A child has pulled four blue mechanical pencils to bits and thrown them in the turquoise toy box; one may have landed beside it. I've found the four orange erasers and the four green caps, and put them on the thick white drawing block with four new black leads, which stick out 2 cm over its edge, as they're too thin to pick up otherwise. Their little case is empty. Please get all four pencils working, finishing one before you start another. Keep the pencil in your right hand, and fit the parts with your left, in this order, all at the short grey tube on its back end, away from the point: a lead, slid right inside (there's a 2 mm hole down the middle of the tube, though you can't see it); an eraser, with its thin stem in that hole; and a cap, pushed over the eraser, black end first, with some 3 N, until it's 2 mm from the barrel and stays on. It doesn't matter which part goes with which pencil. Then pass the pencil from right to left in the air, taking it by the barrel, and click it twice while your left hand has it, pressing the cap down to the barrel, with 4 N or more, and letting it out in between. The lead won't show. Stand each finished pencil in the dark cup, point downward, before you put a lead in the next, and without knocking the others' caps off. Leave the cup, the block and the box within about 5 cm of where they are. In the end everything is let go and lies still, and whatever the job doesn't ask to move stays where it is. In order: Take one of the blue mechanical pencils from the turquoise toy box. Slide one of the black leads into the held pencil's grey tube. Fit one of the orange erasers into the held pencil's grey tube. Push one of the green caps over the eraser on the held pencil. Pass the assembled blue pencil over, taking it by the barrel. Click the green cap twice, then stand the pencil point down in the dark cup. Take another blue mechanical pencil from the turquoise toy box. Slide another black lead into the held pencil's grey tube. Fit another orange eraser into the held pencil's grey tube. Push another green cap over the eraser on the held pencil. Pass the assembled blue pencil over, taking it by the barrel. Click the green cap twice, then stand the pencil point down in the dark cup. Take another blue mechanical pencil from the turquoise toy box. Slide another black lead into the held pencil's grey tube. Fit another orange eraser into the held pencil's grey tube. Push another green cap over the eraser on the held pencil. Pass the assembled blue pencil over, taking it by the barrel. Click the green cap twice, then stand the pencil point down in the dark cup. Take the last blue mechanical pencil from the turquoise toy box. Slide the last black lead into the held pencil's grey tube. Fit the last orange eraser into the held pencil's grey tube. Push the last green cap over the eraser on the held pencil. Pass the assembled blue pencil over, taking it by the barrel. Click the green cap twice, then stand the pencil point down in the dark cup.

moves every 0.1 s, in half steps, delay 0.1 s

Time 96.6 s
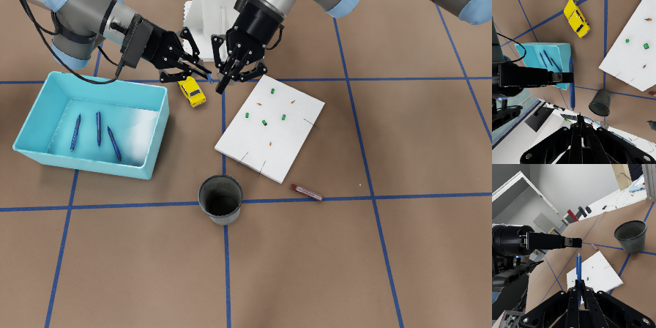C566 R486649373585550484451565443009 L491637354451567444586547480004

L490488503500492504497
L495494503
L497496502
hold
hold
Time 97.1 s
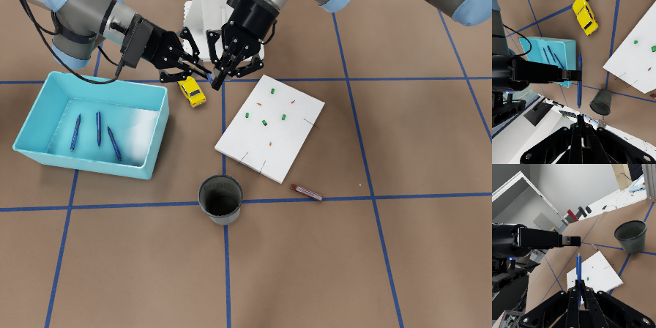C566 R486649373585550484451565443009 L489635354452565442586549485004

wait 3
L499500503
L499500505
L498502508
L498504508
L500504507
L500506507
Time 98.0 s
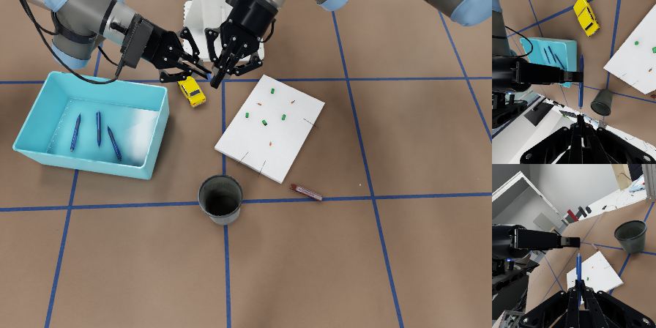C566 R486649373585550484451565443009 L489634355452565442585550485004

L500506507
L500506507
L500506507
L500506507
L500506507
